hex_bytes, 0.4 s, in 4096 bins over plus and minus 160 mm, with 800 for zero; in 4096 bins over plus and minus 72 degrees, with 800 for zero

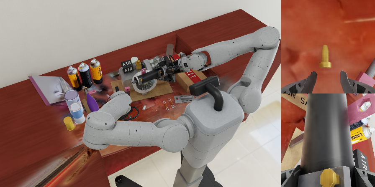R 74 912 919, -82 54 18, -34 -71 62, 48. L -129 1130 764, -11 96 26, 92 0 40, 31. Camera 1178, 0 76 65, 100 0 0

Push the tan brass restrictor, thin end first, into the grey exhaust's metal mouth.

800800800800800800F0F7F97FE8E8800800800A0D
